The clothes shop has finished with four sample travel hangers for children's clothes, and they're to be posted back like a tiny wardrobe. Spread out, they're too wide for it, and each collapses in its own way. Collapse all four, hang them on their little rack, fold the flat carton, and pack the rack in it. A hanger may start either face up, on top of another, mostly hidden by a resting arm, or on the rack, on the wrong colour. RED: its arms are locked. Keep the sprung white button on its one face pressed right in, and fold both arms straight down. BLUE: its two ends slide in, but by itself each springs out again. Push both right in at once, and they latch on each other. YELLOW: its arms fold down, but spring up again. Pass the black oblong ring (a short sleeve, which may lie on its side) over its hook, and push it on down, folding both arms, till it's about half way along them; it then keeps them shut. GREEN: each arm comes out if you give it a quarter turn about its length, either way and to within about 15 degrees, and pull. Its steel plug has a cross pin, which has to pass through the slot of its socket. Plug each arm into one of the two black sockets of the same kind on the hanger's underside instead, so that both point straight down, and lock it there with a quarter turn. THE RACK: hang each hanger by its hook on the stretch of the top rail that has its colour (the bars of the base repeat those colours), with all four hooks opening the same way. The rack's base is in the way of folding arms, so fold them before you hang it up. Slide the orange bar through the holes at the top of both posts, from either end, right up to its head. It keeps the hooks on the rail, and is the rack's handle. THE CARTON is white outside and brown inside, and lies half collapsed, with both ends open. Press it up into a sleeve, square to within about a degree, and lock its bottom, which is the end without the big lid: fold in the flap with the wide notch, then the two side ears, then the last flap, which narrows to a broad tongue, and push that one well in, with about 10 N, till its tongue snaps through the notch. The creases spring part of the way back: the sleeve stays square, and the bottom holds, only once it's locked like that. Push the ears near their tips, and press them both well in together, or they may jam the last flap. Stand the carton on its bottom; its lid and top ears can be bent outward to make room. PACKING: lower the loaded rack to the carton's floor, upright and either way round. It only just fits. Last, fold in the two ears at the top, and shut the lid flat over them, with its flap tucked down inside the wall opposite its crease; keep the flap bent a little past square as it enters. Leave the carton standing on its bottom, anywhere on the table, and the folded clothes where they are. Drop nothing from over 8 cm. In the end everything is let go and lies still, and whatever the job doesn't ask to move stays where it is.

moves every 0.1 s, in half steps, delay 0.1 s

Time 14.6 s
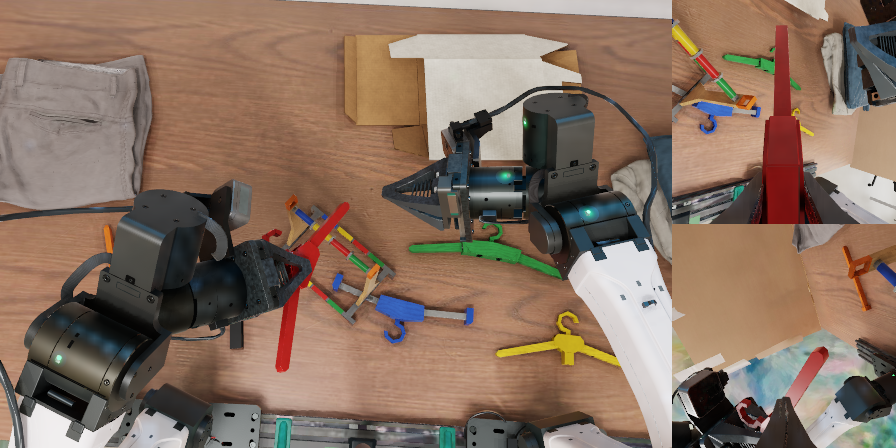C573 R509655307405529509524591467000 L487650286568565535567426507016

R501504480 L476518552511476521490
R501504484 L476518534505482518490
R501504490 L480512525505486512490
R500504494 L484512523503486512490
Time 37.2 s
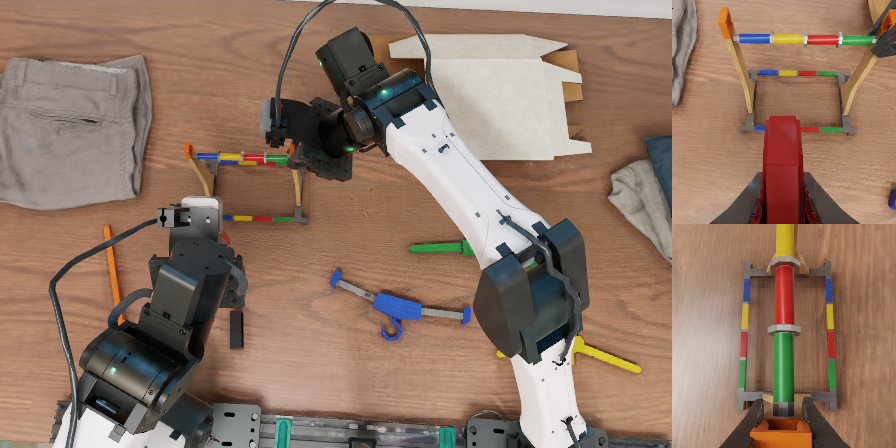C573 R479692334439579501503501600019 L457676300500568573600500500016

R500506494
R502506494
R504506496
R504506496
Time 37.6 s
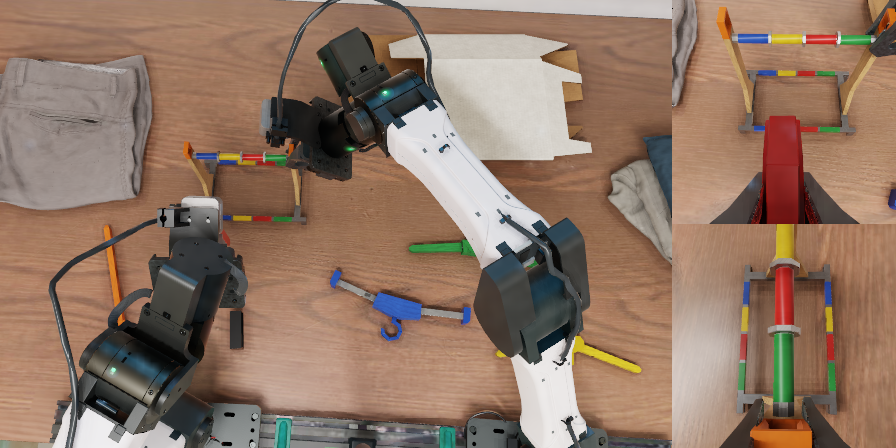C573 R479692334438579501503501600019 L457676300500568573600500500016

R502506494
R502506494
R502506494
R502506494
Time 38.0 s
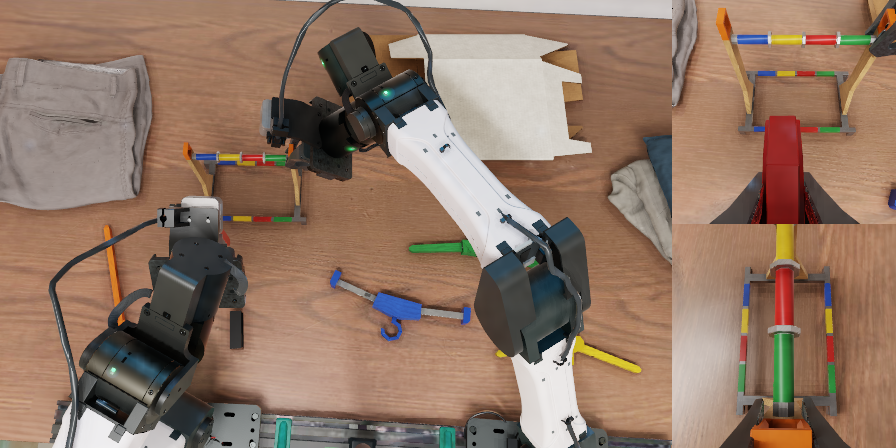C573 R478692334437578501502501600019 L457676300500568573600500500016

R502506494
R502506496
R504506496
R504504498
R504504498
hold
R500504500
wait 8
R502502500500500498524
R502502500500500498524
